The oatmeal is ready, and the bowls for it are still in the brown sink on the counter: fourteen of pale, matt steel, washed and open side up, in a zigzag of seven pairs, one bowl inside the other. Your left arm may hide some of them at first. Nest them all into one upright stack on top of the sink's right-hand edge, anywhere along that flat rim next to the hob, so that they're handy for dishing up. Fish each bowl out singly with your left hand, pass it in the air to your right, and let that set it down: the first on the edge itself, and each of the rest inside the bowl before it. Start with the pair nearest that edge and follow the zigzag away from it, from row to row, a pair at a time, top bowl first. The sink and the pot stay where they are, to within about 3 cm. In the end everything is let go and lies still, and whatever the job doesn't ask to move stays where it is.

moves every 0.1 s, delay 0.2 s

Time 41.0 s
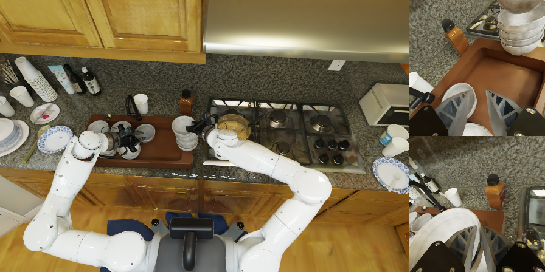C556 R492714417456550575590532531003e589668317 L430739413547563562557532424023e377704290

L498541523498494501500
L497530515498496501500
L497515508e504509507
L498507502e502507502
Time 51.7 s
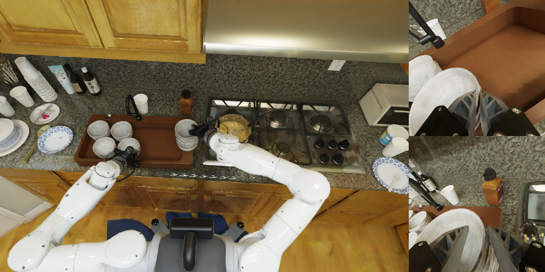C556 R493722418456549575589533531025e591675318 L417759403518561577584531456005e374698270

R504490494 L500480500
R504479490 L504461500501502500496
R503471488 L509449499502504500496
R490463489502500497500 L524443496503512499496
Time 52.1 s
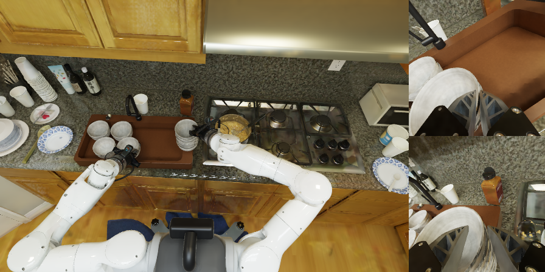C556 R495719416457550575590533530025e591673317 L417754402519563575584530454005e374698270

R478460490502500495500 L538445491503519498496
R464461488503499496500 L540446491503521498496
R461464489503499497500 L540446491503522498496
R456472487 L540445491504522498496
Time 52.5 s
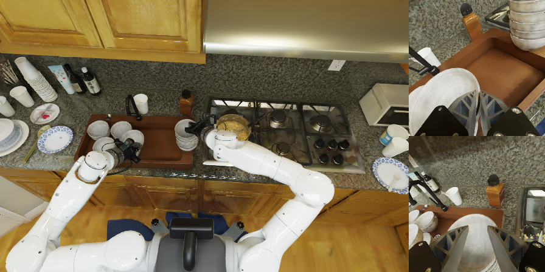C556 R488705411460551576591528530025e586667317 L431733398538561569571529435004e374698272

R455476487 L540445491504522498496
R459482487 L539447492503521498496
R463483489 L537448494503520497496
R474487493 L527460496503515498496
